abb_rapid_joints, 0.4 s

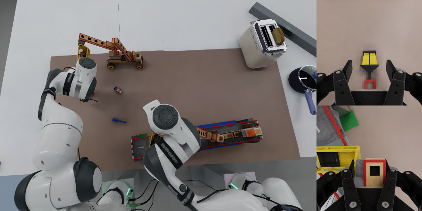R joints -77 -32 113 -86 31 100 -36, 385 127 210, 0 4 -100, 95 -30 -1, 52. L joints -2 25 5 -99 31 115 -116, 616 589 62, -14 48 -87, 96 29 0, 64. Camera 324 140 934, 23 -2 -97, -5 -100 1
T_ROB_R: MoveAbsJ [-76.9,-31.9,113.2,-86.2,31.0,100.5,-36.1], vmax, fine, tool0;
T_ROB_R: g_MoveTo 52.2;
T_ROB_L: MoveAbsJ [-2.0,24.8,4.6,-99.4,31.1,115.0,-116.4], vmax, fine, tool0;
T_ROB_L: g_MoveTo 63.6;

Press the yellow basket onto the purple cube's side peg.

T_ROB_R: MoveAbsJ [-78.4,-32.5,113.9,-85.0,31.7,99.0,-36.1], vmax, fine, tool0;
T_ROB_R: g_MoveTo 67.5;
T_ROB_L: g_MoveTo 64.1;
